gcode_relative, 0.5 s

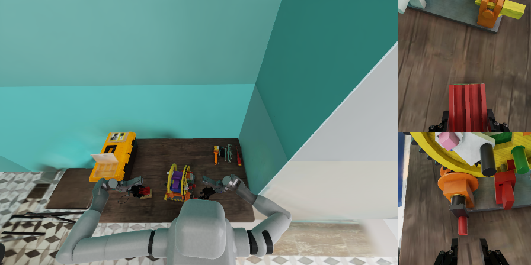R 297 -3 63, -9 73 -68, 95 -14 -27, 30. L 321 424 85, 12 -49 -87, -98 -21 -1, 51. Camera -48 -1 1192, 64 1 -77, 0 -100 -1

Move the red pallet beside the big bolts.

T2 G91 G1 X0.4 Y-0.9 Z-5.4 A-0.5 B0.1 C-0.9 S8.7
